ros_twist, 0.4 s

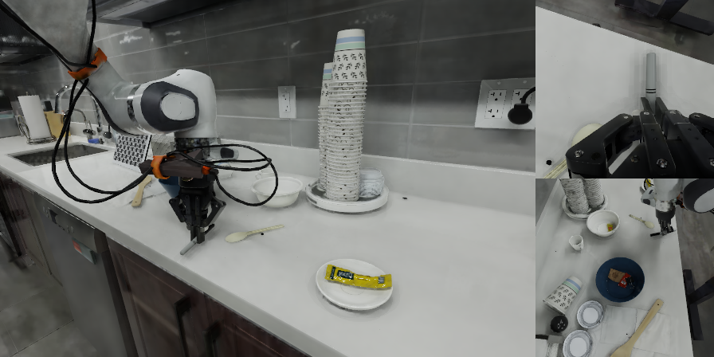R 471 -99 19, -20 -6 -98, -31 95 0, 11. Camera 136 -576 337, 74 59 -32, 61 -79 -5

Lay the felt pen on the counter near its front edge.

twist: {linear: {x: 0.001, y: 0.001, z: -0.001}, angular: {x: -0.01, y: 0.01, z: -0.01}}
gripper: {position: 0.000}
